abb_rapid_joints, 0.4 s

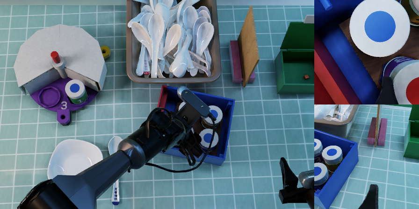R joints 11 33 -16 -2 16 2, 226 -254 191, 86 16 -48, 18 -98 1, 69. L joints -46 113 -79 1 40 -1, 322 -25 63, 24 -24 -94, -71 -71 0, 46. Camera 53 40 1034, 33 0 -94, -1 -100 0
T_ROB_R: MoveAbsJ [11.0,32.9,-16.5,-1.7,15.7,1.9], vmax, fine, tool0;
T_ROB_R: g_MoveTo 69.4;
T_ROB_L: MoveAbsJ [-46.0,112.6,-79.4,0.7,39.8,-0.6], vmax, fine, tool0;
T_ROB_L: g_MoveTo 46.2;

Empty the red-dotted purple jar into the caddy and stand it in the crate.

T_ROB_R: g_MoveTo 70.5;
T_ROB_L: MoveAbsJ [-45.9,112.6,-78.6,0.6,39.6,-0.5], vmax, fine, tool0;
T_ROB_L: g_MoveTo 0.6;
